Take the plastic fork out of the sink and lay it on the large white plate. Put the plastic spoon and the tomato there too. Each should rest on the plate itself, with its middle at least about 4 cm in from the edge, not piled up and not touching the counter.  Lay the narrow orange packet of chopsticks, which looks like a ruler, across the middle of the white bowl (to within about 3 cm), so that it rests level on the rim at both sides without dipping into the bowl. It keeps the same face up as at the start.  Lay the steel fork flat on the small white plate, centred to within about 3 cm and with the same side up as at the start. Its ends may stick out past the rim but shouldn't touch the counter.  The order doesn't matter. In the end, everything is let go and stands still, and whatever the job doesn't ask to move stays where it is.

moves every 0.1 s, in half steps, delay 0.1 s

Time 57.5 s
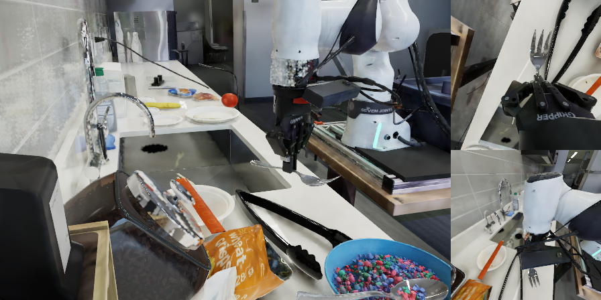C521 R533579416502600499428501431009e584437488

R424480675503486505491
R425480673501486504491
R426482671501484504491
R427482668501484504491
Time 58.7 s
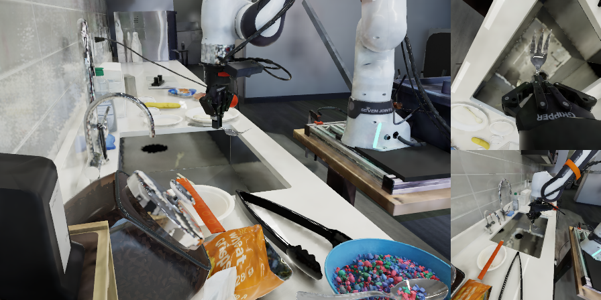C521 R494577488498600500442499418009e583435503

R413494651499482496491
R413494651500482494491
R414492649500482494491
R412490648500482494491
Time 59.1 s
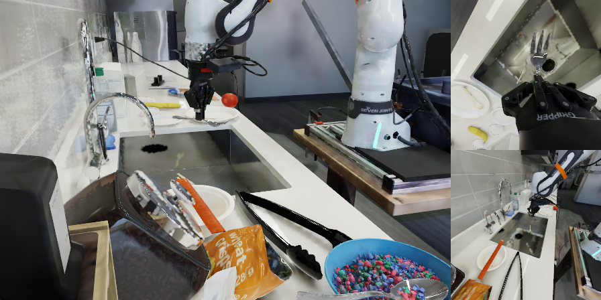C521 R481578512497600500448499415009e574439511

R411490646497482495491
R410490648497484495491
R410490648497484495491
R408490647497486495491
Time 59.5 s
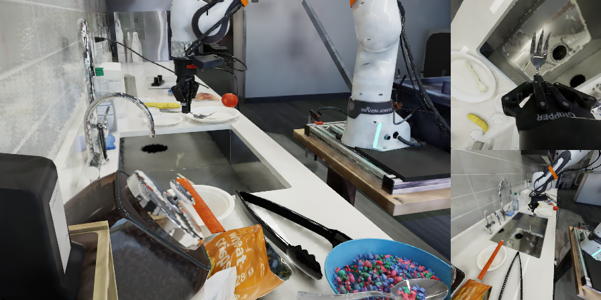C521 R468578535498600501453500412009e566445520

R406488646497486495491
R405488646497486495491
R406492640495488496491
R411496633495490496491
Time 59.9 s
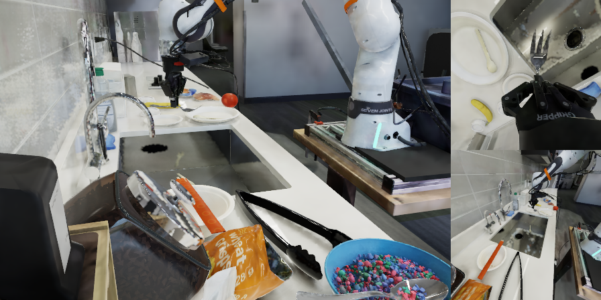C521 R456579557498600502457501410009e557455529

R423516608495492496491
R436534587495494496491
R457544549494494498491
R471544524494494498491
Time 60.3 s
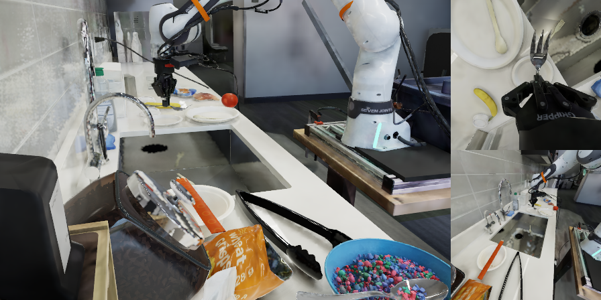C521 R446584574499600502459502409009e550467536

R485530508494494498491
R489514503496496501491
R489500501
R489492501
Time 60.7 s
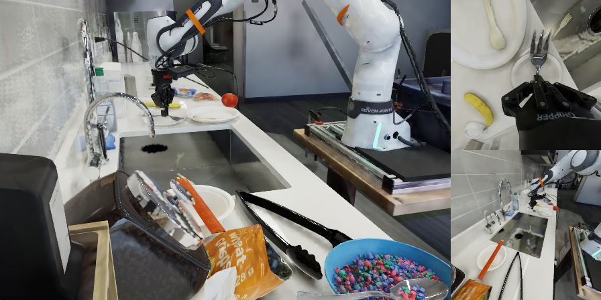C521 R445593576501600501459501409009e546475539

R489488501
R492490499
R492492499
R492492499
R492492499
R492492498
R492492498
R492492498
R492492498
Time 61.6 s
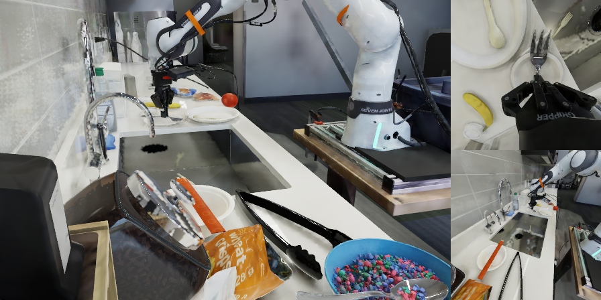C521 R444594576501600501459501409009e545476539

R494492498
R495492496
R499494497
R500492500
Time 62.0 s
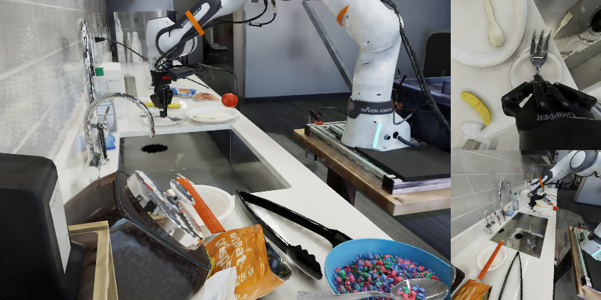C521 R443594576500600500461500408009e545476540

R502494501
R502494501
R503496499
R503496497
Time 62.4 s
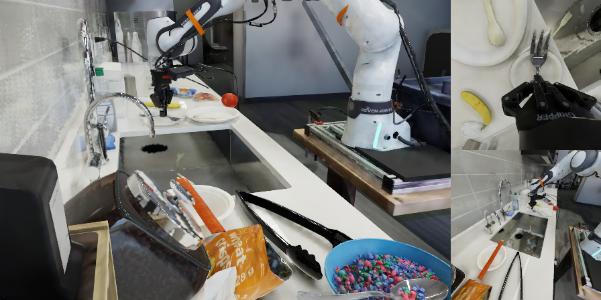C521 R443593576499600500461499408009e546476540

R503496497
R503496499
R503496499
R503496499
R503496499
R503496499
R503496499
R503498499501500498522
R503498499501500498522
R505498497501500498521
R505500497501500498511
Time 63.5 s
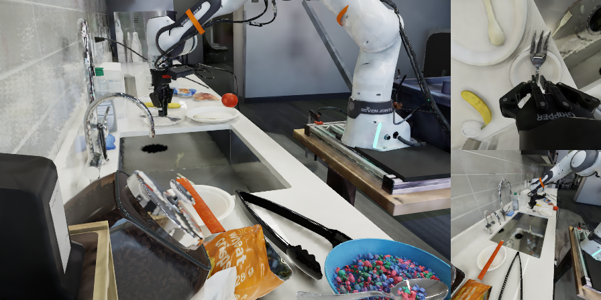C521 R443593576499600500461499408024e546476540

R505500497
R505502497
R505502497
R503502499
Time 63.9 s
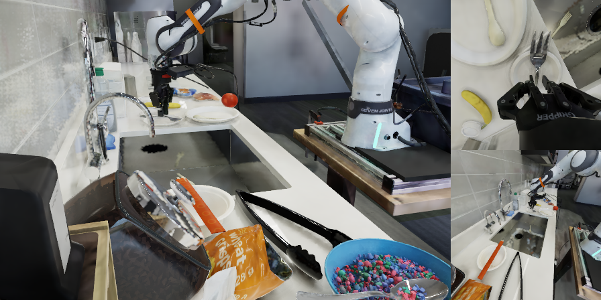C521 R443592576499600500461499408031e546476540

R503500499
hold
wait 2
R504474501
R505448497
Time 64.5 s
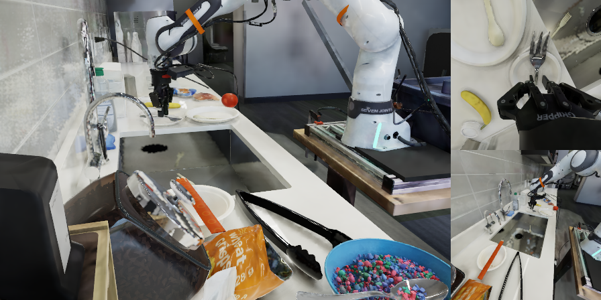C521 R443592576500600500461500408031e546475540

R519420475500502500500
R534402454500506500500
R562414413499514502500
R586434378499520502500
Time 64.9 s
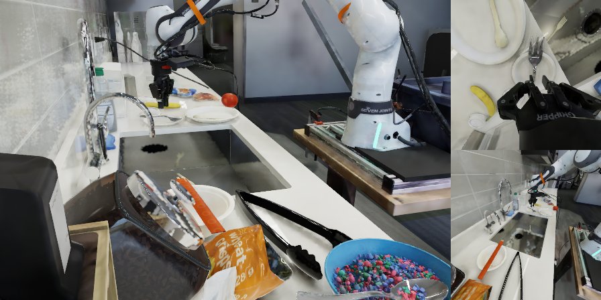C521 R445582574500600501460501408031e549469537

R604462355501526504500
R609482346502530507500
R606494341503532509500
R598496338503536511500
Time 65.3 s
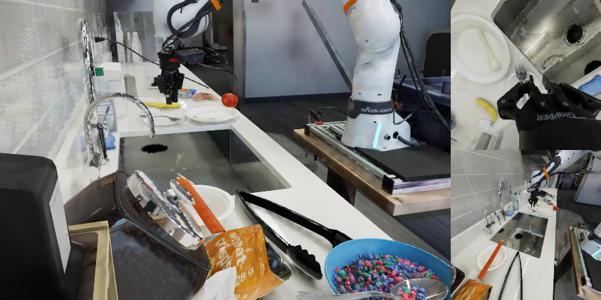C521 R457576555501600502449502414031e558454528

R573496334505538512500
R550494331505538512500
R523536364505538512500
R504580404506536513500
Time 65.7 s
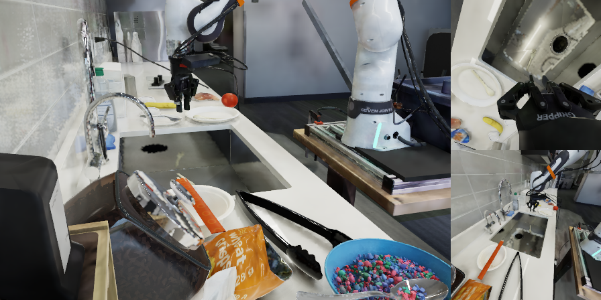C521 R468577530499600504434503425031e565445517

R493626470506536513500
R484658518506534513500
R478676548505530510500
R473682557503528509500
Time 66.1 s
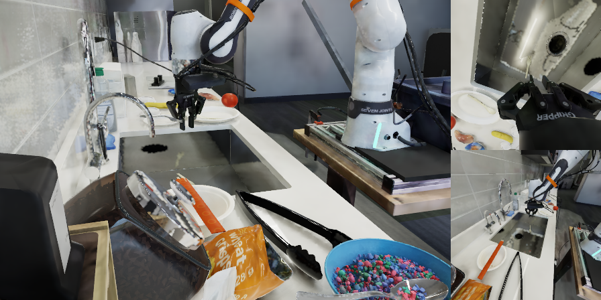C521 R471592523497600508421502438031e560449514

R467672550503522509500
R459658543503518509500
R455636534502510507500
R455618528502504507500
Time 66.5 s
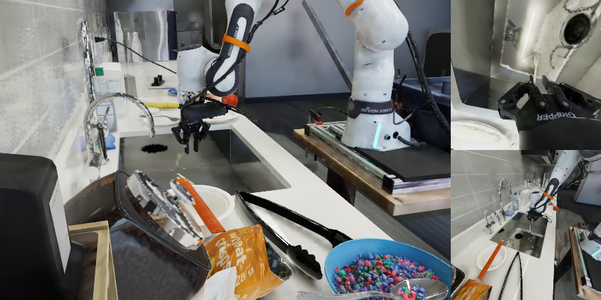C521 R473615532497599510414502449031e547462517

R457580516502500507500
R460550508501498509500
R463526498502498507500
R466514495500498506500
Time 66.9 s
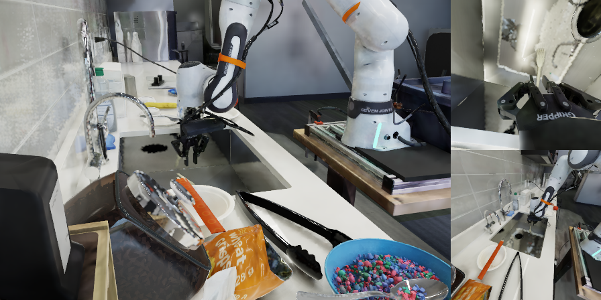C521 R472626535497599510413502451031e541471518

R470510495500498506500
R475512494500498506500
R479514493
R485514493
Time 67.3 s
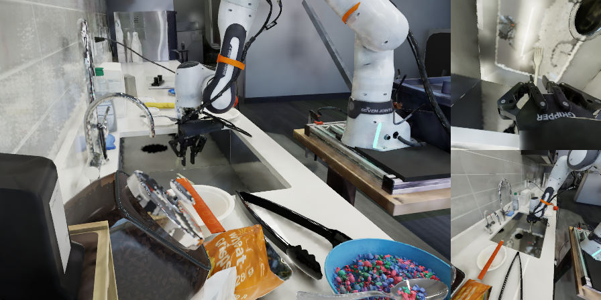C521 R469626535495599511413501450031e540472518

R491510495
R497504497
hold
R501496498
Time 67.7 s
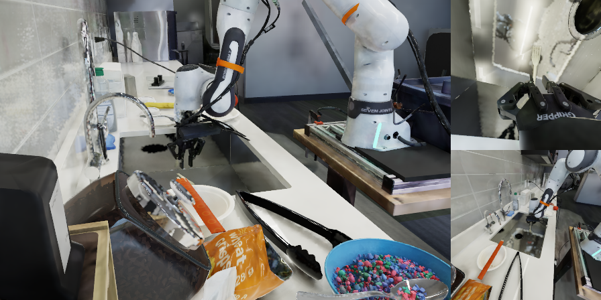C521 R467628534494599511414500450031e539474518

R501496498
R503496499
R504496501
R504496501
R504496501
R504496501
R504496501
R500512500
R497530501
R496550501
R492568504
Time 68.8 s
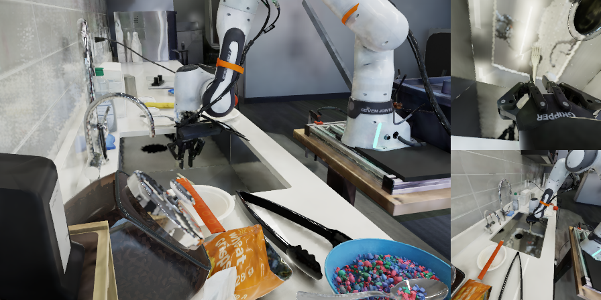C521 R468629534494599511414500450031e539475519

R489574507
R487572508
R486558510
R486542510
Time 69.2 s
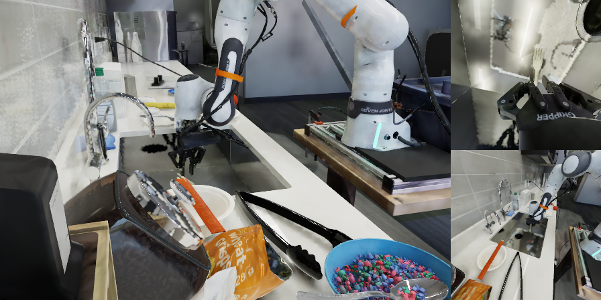C521 R468637534494599510413500450031e536480519

R486528510
R488520511
R489516509
R491516510
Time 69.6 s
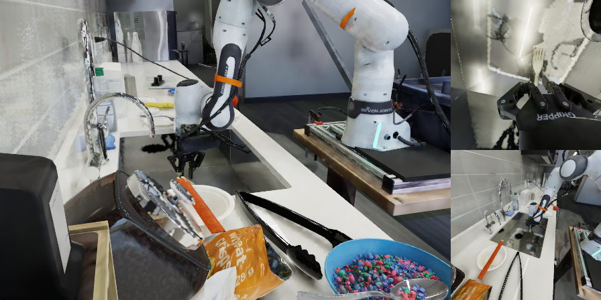C521 R467640534494599510413500450031e535483520

R493516510
R495516509
R495516509502500501469
R495514509502500501469
